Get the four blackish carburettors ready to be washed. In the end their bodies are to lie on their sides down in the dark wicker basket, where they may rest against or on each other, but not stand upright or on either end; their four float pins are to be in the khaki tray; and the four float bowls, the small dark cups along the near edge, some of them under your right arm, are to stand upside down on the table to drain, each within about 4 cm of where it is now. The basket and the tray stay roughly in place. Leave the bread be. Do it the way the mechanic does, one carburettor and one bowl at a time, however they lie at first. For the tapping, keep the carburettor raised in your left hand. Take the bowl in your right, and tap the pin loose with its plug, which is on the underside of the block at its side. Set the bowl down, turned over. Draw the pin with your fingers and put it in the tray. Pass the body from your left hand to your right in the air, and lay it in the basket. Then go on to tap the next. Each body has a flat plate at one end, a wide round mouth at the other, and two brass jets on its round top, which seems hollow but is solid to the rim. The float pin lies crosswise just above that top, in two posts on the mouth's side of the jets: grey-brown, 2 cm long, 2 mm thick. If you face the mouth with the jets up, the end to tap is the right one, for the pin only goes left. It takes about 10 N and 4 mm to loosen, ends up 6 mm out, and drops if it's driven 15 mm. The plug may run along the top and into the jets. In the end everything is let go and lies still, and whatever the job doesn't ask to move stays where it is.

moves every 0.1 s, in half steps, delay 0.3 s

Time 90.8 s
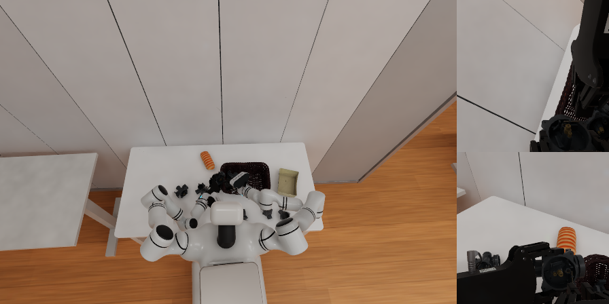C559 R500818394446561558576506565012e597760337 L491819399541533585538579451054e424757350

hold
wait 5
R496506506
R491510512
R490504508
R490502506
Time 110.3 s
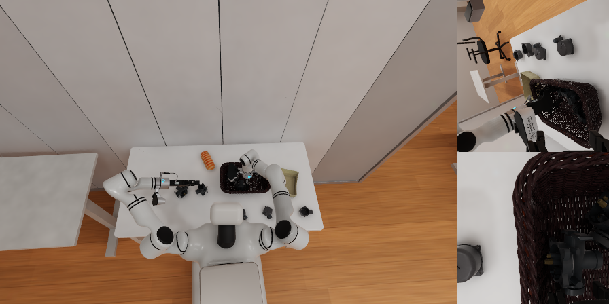C559 R532851401505600500505500600045e555743363 L462797381588544519452584525061e405713347

R498438504 L484498495502496496500
R496426506 L486496497502496496500
R496430506 L486496497500496496500
R486432503504502502508 L486496497500498496500
R476430501508504504508 L484498495500496496500
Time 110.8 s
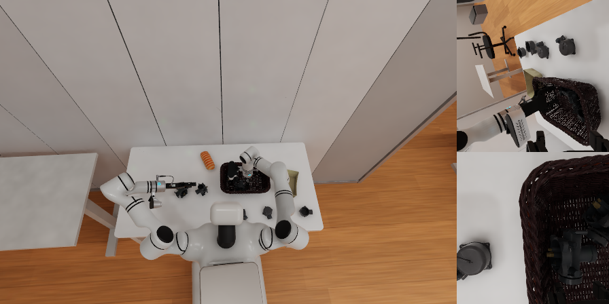C559 R532842399506600498506501600046e559738364 L458797379589541522455586524061e402716345

R480452503506500504505 L490500498
R468476501510506510500 L488498497500498496500
R448486494513516517500 L486496495500498494500
R434490491517516521500 L484500491500496494500
R432494495519516521500 L484500493500496494500
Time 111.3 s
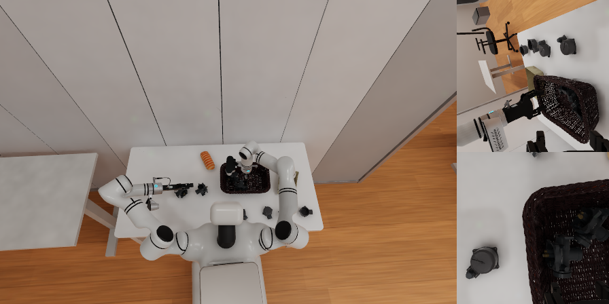C559 R527828399502600502509498600053e564728365 L455796378589538524457587523061e399718343

R430496491517516521500 L484500493500496494500
R430496493517516523500 L484498493500496494500
R430494493515514525500 L484498491500498494500
R430494493515516525500 L484498493500498494500
R428496493515516525500 L484500493500496494500
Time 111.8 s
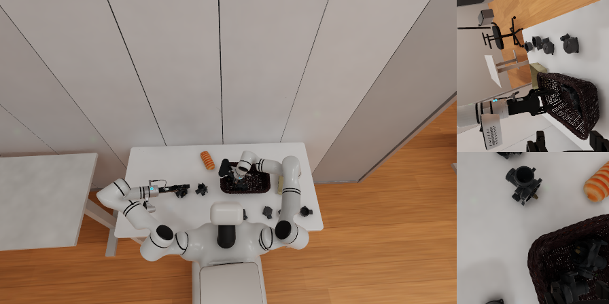C559 R511827396486598517530488595053e569727364 L450796376590534526461589522061e396722341

R426496489515512525500 L484500493500496494500
R428498489515514527500 L484500491498496494500
R428500489513514531500 L484498493498496494500
R432502489513516531500 L484498493
R436504489513518533500 L484500493500498494500
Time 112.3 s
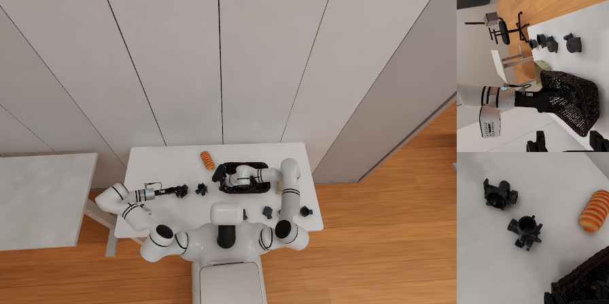C559 R494827393470590532549486586053e569734363 L446796373591529528465591520061e394726339

R435504487510516534500 L484500493500496494500e485520479
R442504491509514530500 L486500491500496494500e487516481
R462498498507510520500 L488500495
R472502505505508514500 L490500498
R473506513505510514500 L492498496500498496500
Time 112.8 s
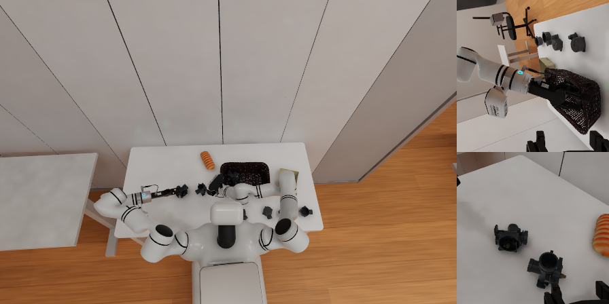C559 R478829389452575545564494577053e569753357 L442796371592525531469593519061e391731335

R475508511505508512500 L492498496
R481504511504506510500 L494500498
R485502513504504506500 L496500500
R491502518504504504500 L496498500
R493502518 L496498500500498498500
